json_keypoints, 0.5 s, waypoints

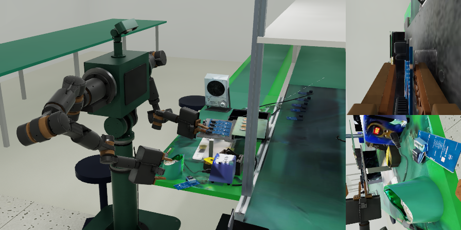R 348 -291 108, 51 76 -41, -23 -34 -91, 72. L 398 116 129, 96 -25 -11, -12 -2 -99, 11. Camera 867 -1612 857, -33 88 -34, 94 35 0
{"right": {"points": [286.7, -381.6, 156.9, 358.7, -275.4, 150.0, 337.9, -306.5, 66.1]}, "left": {"points": [282.9, 146.2, 142.1, 396.6, 115.9, 113.5, 400.3, 116.6, 144.4]}}

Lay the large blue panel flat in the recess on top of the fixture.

{"right": {"points": [286.8, -381.5, 157.0, 358.8, -275.3, 150.2, 338.0, -306.4, 66.2]}, "left": {"points": [268.8, 149.5, 144.7, 381.8, 118.7, 112.8, 386.3, 119.3, 149.4]}}
